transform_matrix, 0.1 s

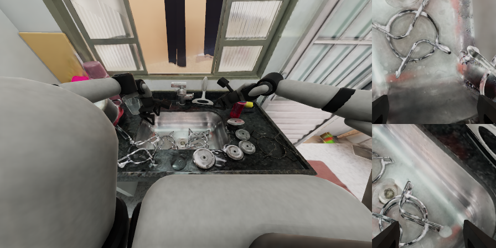R 547 -119 148, 46 54 -71, 76 -66 -1, 53. L 473 219 106, -5 -13 -99, -99 17 3, 72. Base. Camera 64 58 488, 69 -1 -72, 0 -100 1
right matrix: 0.470 0.755 0.457 0.547 0.533 -0.655 0.535 -0.119 0.704 -0.008 -0.711 0.148; gripper: 0.053
left matrix: -0.163 -0.985 -0.052 0.473 -0.977 0.169 -0.131 0.219 0.138 0.029 -0.990 0.106; gripper: 0.072
base: 0.000 0.000 0.000

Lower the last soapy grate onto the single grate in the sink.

right matrix: 0.470 0.755 0.456 0.547 0.534 -0.655 0.534 -0.119 0.702 -0.008 -0.712 0.147
left matrix: -0.071 -0.997 -0.038 0.456 -0.988 0.076 -0.138 0.229 0.141 0.027 -0.990 0.118; gripper: 0.073
